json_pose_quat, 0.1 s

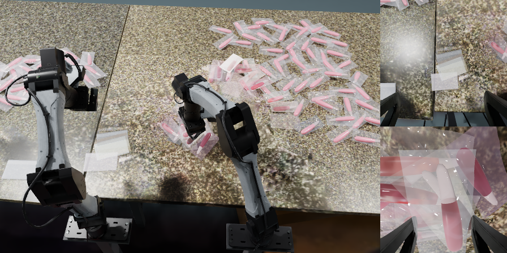R 371 -22 60, 1 3 -100, -92 -40 -2, 63. L 278 312 305, 46 1 -89, 2 -100 0, 98. Camera -357 -56 1102, 58 3 -81, 5 -100 0
{"right": {"position": [0.371, -0.022, 0.060], "rotation": [0.016, -0.836, 0.548, 0.003], "gripper": 0.063}, "left": {"position": [0.278, 0.312, 0.305], "rotation": [0.005, -0.972, -0.011, -0.235], "gripper": 0.098}}

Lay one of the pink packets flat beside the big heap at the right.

{"right": {"position": [0.374, -0.022, 0.069], "rotation": [0.018, -0.836, 0.548, 0.002], "gripper": 0.052}}
